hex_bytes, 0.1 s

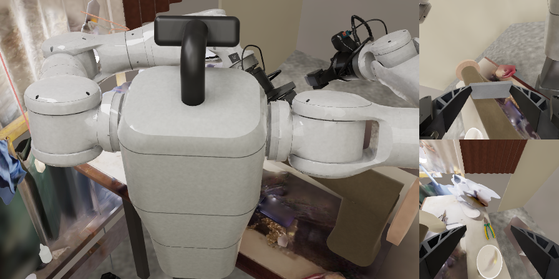R 276 794 1001, -42 62 67, 79 -12 60, 89. L 160 783 757, 53 60 -60, -84 47 -28, 83. Camera 1093, 0 72 69, 100 0 0

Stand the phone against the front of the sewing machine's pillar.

8257F07F181582C7C40247F17E17C683180D7F03DE
